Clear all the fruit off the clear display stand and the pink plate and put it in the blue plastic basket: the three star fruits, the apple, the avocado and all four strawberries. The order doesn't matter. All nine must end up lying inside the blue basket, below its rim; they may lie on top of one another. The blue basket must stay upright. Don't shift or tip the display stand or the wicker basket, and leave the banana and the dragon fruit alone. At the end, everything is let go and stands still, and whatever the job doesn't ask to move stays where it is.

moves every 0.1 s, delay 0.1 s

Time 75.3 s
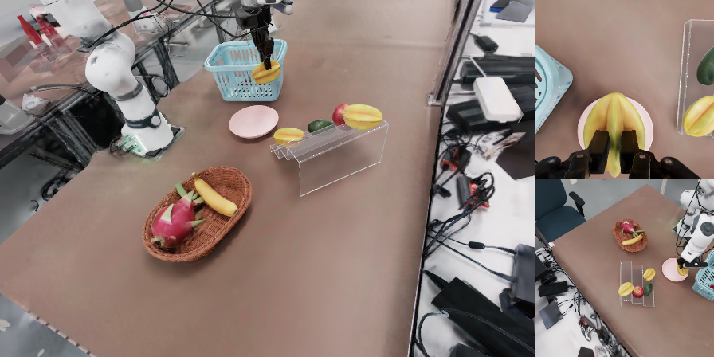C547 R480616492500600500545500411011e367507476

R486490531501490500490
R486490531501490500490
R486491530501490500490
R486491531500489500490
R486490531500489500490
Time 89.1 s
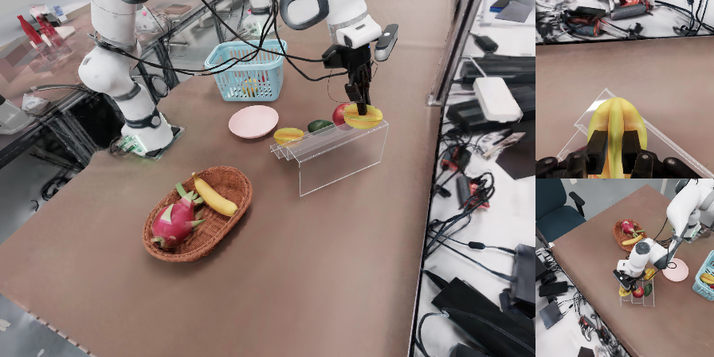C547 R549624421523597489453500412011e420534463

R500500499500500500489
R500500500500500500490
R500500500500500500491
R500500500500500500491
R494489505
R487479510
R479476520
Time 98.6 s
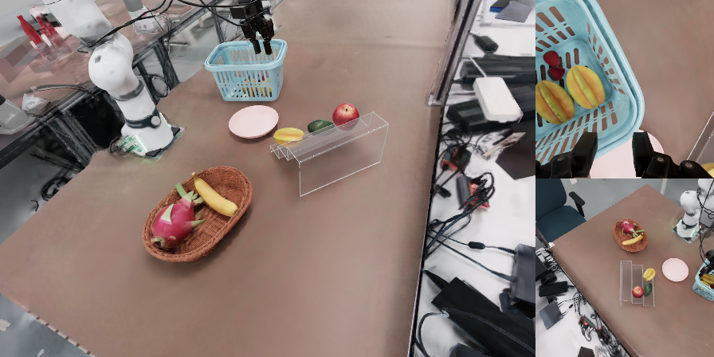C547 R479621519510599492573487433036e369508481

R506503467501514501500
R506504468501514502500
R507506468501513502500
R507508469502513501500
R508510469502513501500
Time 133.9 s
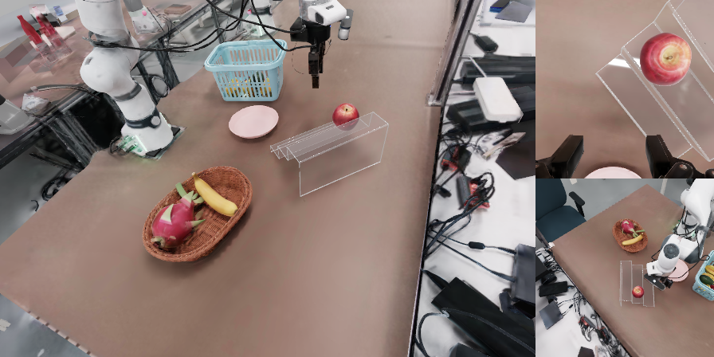C547 R524624459500600501470501405063e408522470

R521505474500511500500
R520505474500511500500
R519504474500510500500
R512502485500506501500
R510502489500504501500
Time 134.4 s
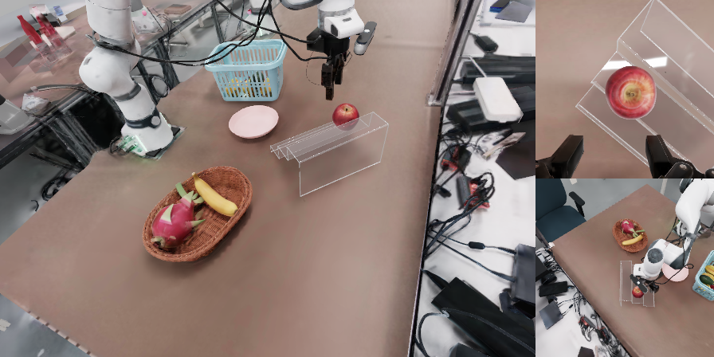C547 R534627447500600501454501411063e417530467

R510501488500505500500
R512501484499505500500
R508503488500503500500
R506502493500502500500
R504503494
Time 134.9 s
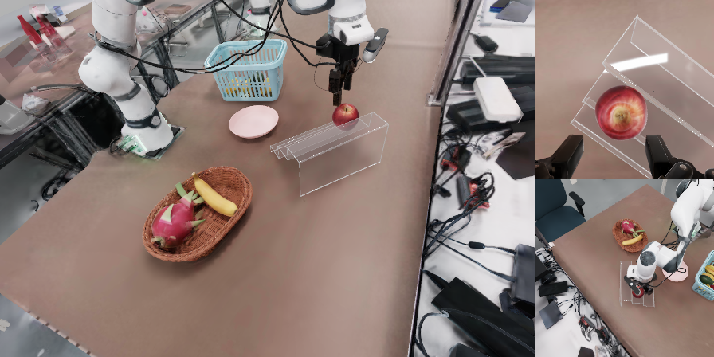C547 R538628441500600501449501414063e422536465

R504504494499502501500
R504504495
R504503496
R503503494500501500500
R503503494
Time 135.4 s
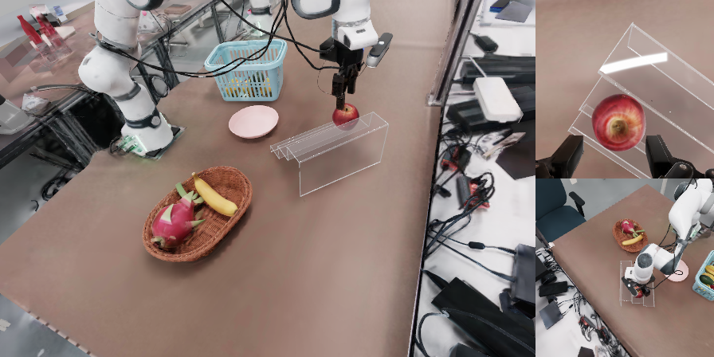C547 R540631439500600501447500415063e424538464

R502501496
hold
R500498501
hold
hold
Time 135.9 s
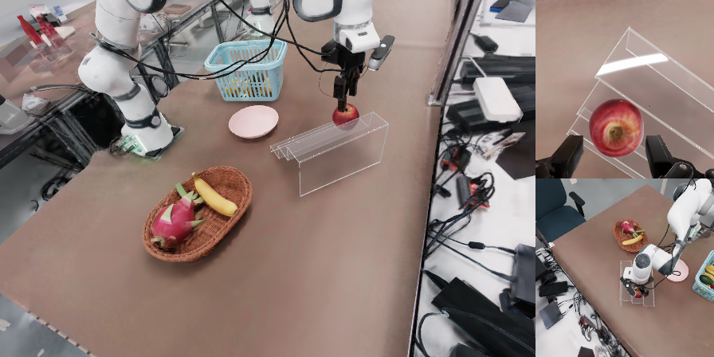C547 R541631438500600501447501415063e425540464

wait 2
R499503500
R499506500499499500500
R499508501499498500500
R500508501500497500500
R500507500
R501506499500498499500
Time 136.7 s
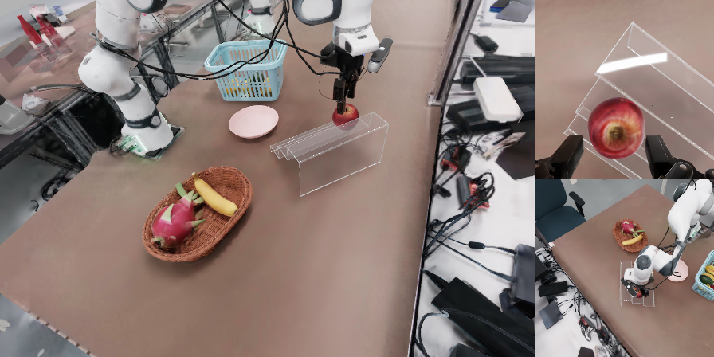C547 R540634438499600500449500414063e425540464

R501506500
R500507501
R500507500
R501508500
R501508500
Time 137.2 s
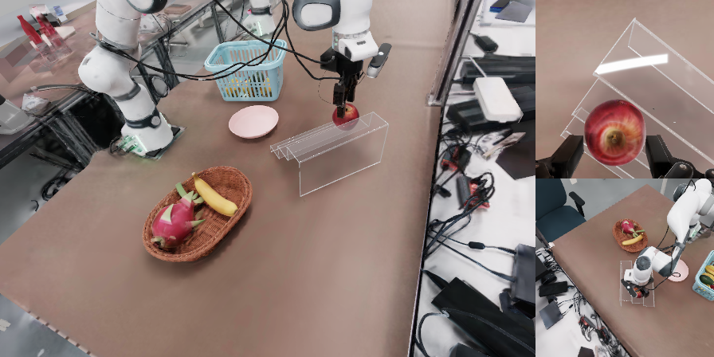C547 R540637438500600500450500413063e425540464

R501508500
R501508500
R501508500
R501506500
R501506500
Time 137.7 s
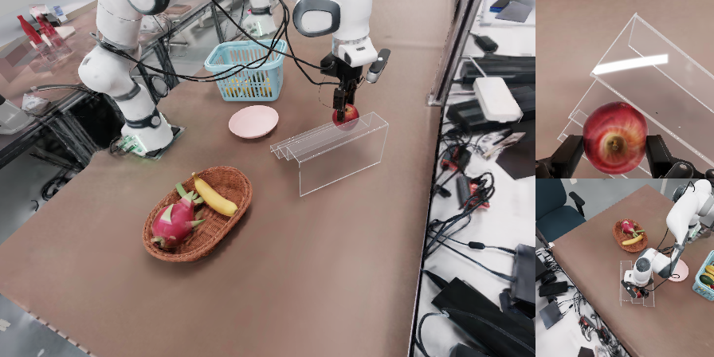C547 R540640438500600500450500413063e426541464

R500500500
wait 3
R500503500
R500506500
R500507500
R500507500
R500506500
R500506500
R500506500
R500506500
R500506500
R500506500
R500506500
R500506500500500500460
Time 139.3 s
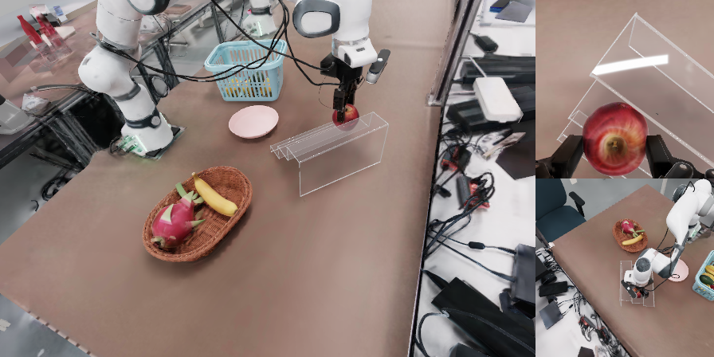C547 R540641438500600500450500413063e426541464

R500506500500500500460
R500507500500500500460
R500507500500500500460
R500507500500500500460
R500507500500500500460
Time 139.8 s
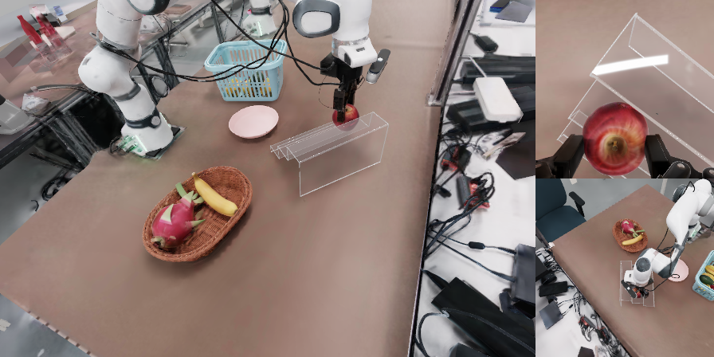C547 R540641438500600500450500413061e425539464

R500507500
R500507500
R500507500
R500507500
R498496503
R495485507
R487480516500496500490
R480480523500493500490
R475488526500492500490
R477491524499492500490
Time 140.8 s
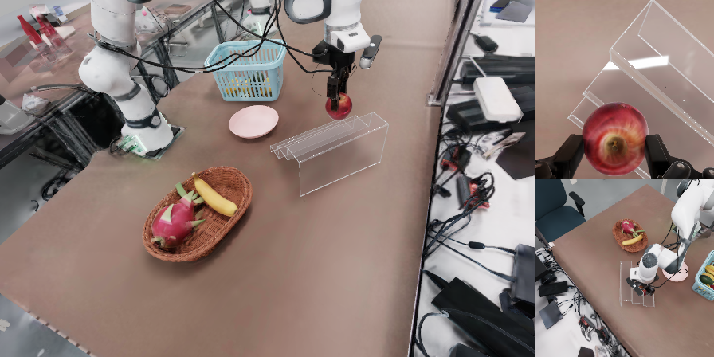C547 R533633447500600501458501409060e419532466

R486494513499496500490
R487493514500495500490
R483493518500492500490
R486493516500495500490
R485491516499495499490
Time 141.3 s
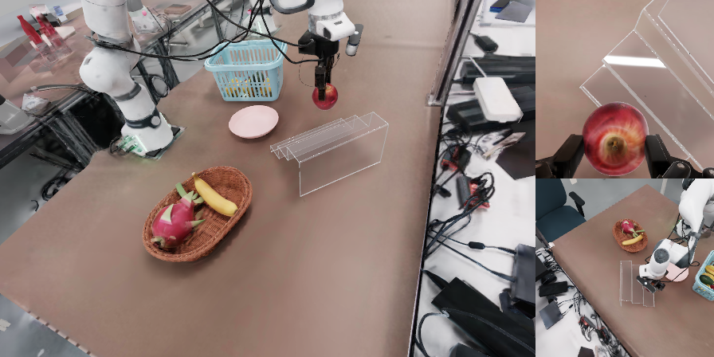C547 R524628457499600501468500405060e410524469

R483493517500492499490
R485496515500494500490
R485492517500494500490
R484493517499491500490
R486494515500494500490
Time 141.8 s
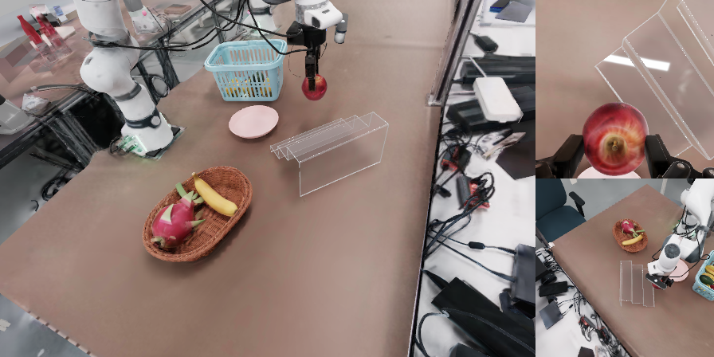C547 R517625465499600501482500402060e402519472

R485491516500494499490
R484493517500491500490
R486496516500494500490
R485492518500494499490
R483492516500490499490
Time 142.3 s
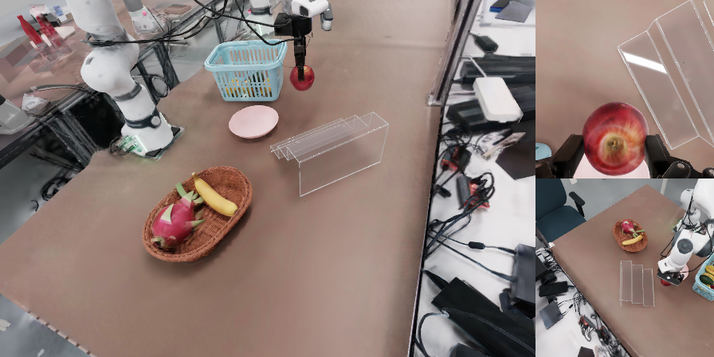C547 R509621474500600500493500400060e394514474

R486495515500493500490
R486492517500493500490
R484493518500490500490
R486494515500493500490
R484491517500493499490
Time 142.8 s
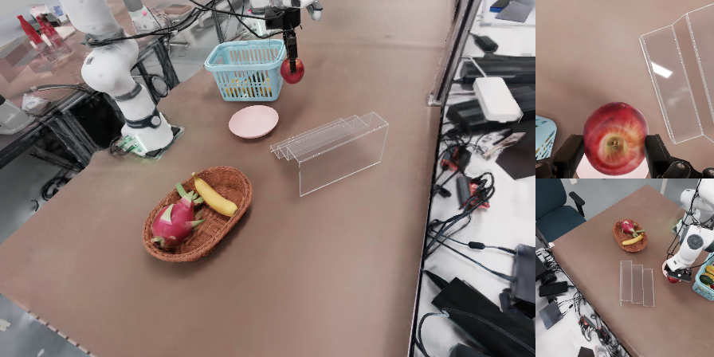C547 R500617484500600500509500400060e387511476

R484493518500490500490
R486495516500493500490
R485492518500493500490
R483492517501490500490
R486494516501493500490
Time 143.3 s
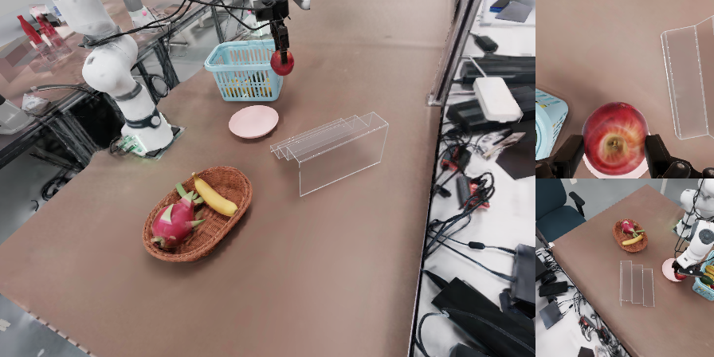C547 R493614492499600500526500403060e378509477

R485492517500493499490
R483493518500490500490
R486495517500493500490
R485491517500493500490
R484492517500489500490
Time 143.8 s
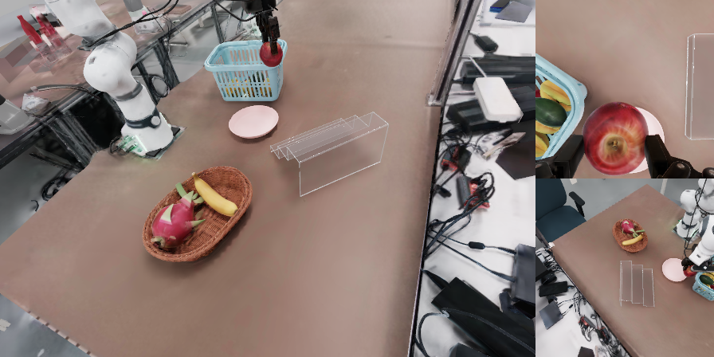C547 R485610500500600500539500408060e370508478

R486494516501493500490
R484492518501493500490
R483493518500489500490
R487494517500493500490
R485493517500494500490
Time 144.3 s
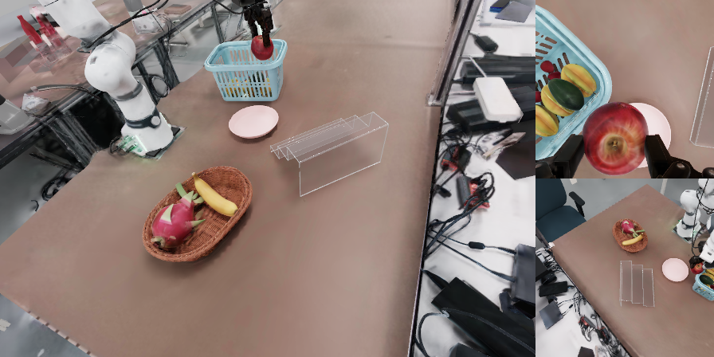C547 R476606511500600500554500416060e364507479

R483494517501490501490
R477494527501487500490
R475493528500488499490
R477498524500489500490
R479501525500489500490
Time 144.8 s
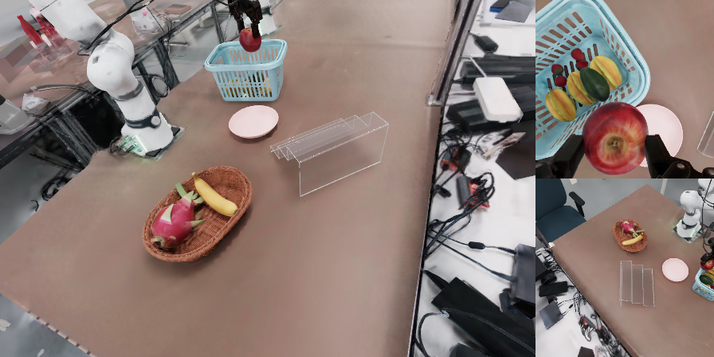C547 R466604521500600500570500429060e356507479

R479505526500489500490
R478507526501489500490
R479512523501489500490
R482516522501490500490
R484522520500490499490
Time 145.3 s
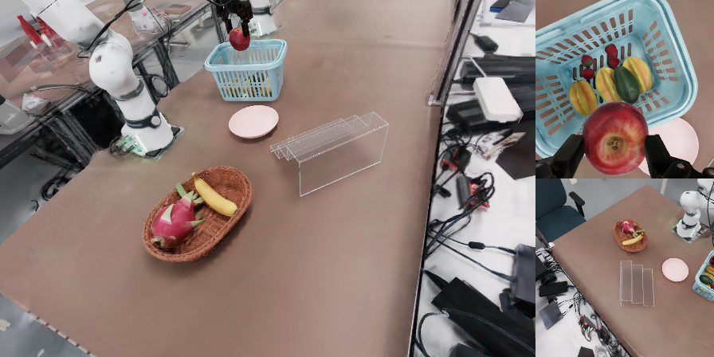C547 R454609534499600500583501445060e353507479

R485524519501490499490
R488528515501490500490
R491530513501491500490
R494532511500491500490
R495533510500491500490
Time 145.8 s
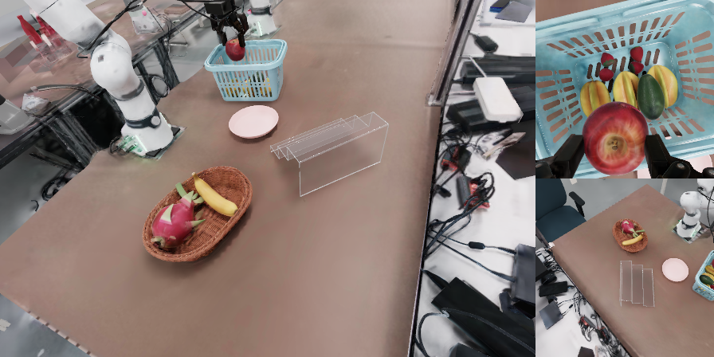C547 R448623541499600500592501461060e355507480

R496533507500492500490
R498533505501492499490
R500520503500495499490
R500517503500497499490
R501517503500496500490
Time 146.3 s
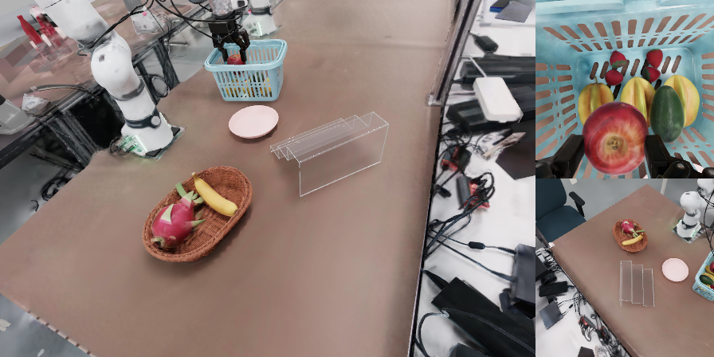C547 R446636543500600500596500471060e362507483

R500523502500495500490
R502515501
R502507501
R501507501
R501511501500499500490
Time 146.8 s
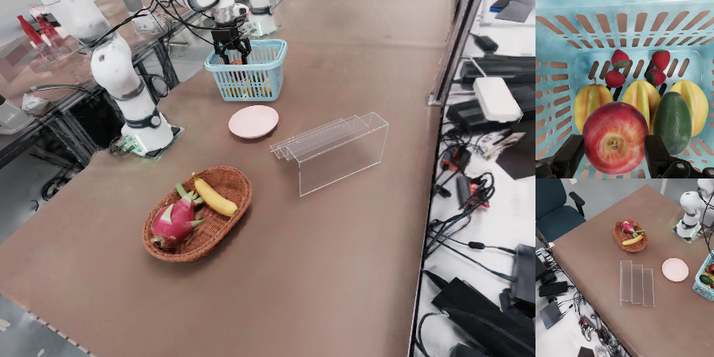C547 R446644544500600500597500475060e367508485

R502511501
R502508501
R502507501
R501508501500499500490
R501508501
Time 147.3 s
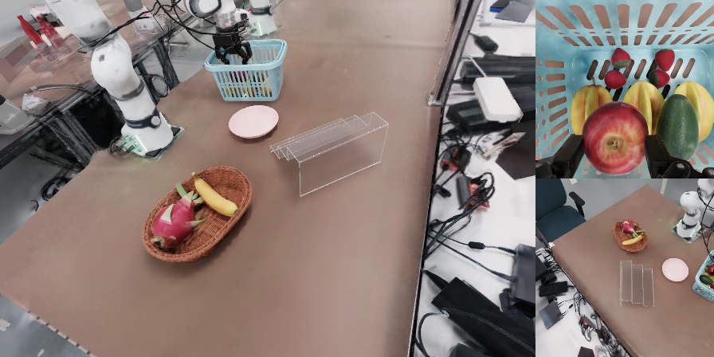C547 R446648544499600500597501477060e370508486

R501504501
R502501501
hold
hold
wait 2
R501500501500500499514
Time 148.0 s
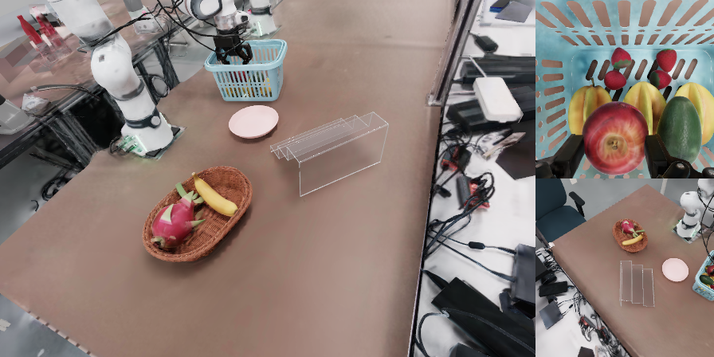C547 R446649544499600500597501477060e371508486

R500501500
hold
hold
hold
hold
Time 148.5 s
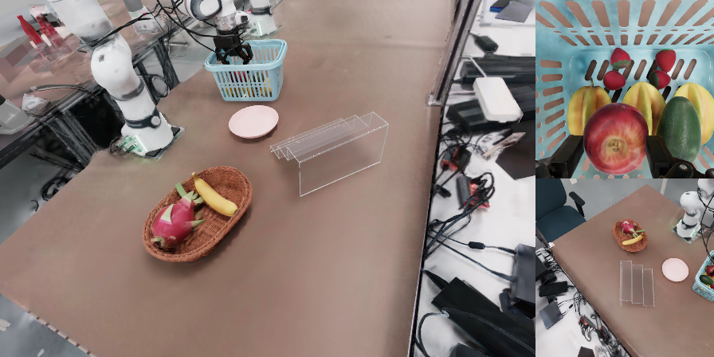C547 R446650544500600500597500477063e370508486

hold
R500488500
R500475500
R499460500
R498455500
R498452500
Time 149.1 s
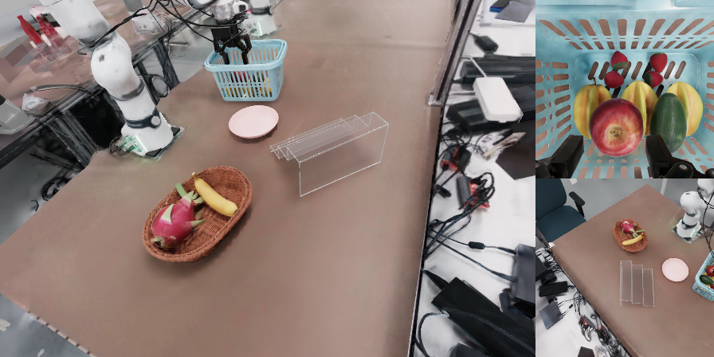C547 R446636544501600500597499477063e362507483

R498451500
R498450500
R498450500
R498471500
R498492501
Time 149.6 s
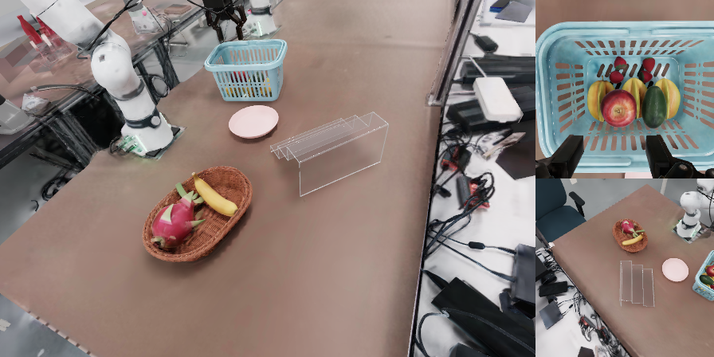C547 R446611544501600500597499477063e352507479

R498507501
R500503501
R500498501
hold
hold
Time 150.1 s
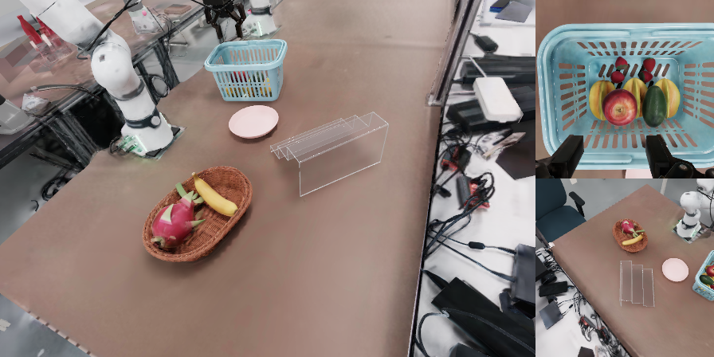C547 R446613544500600500597500477063e351507479

hold
hold
hold
hold
hold
